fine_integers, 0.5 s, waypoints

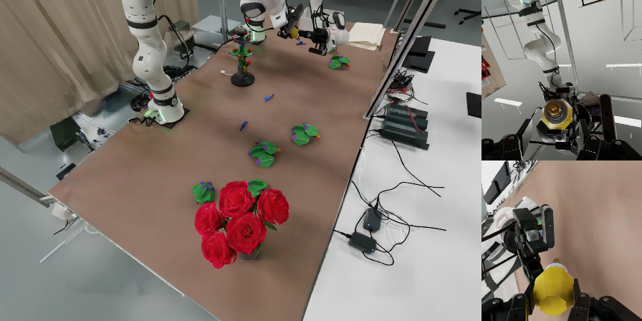R 469 16 340, 23 64 -73, -23 -70 -68, 45. L 497 53 325, -54 -79 28, 84 -49 22, 58. Camera 859 -1159 866, -32 51 -80, 86 50 -3
46900,1605,34045,-23712,3871,-1763,4477,49736,5312,32471,13745,5337,-16247,5762

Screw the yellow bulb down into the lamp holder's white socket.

41183,-4963,44625,-25358,883,-30,496,49055,5003,32383,13908,5081,-16127,5738
